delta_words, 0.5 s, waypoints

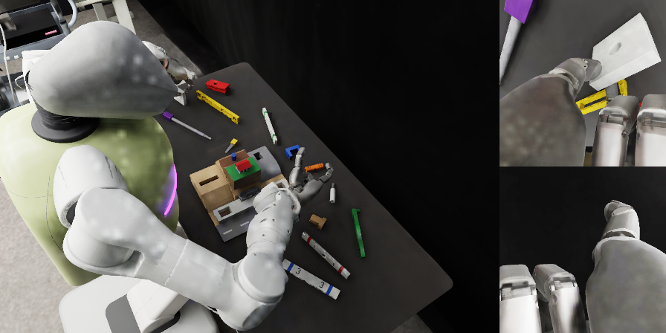R 186 857 674, 12 -10 99, -77 -64 3, 95, tips -55 -39 202, -54 -149 200, -20 -74 103, 1 -77 96, 20 -84 87. L -268 970 1099, -1 100 0, 66 1 76, 12, tips -41 83 195, -40 103 195, -20 74 102, 0 76 96, 18 82 86. Camera 1023, 0 80 60, 100 0 0

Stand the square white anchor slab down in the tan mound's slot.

L up 7 close 12
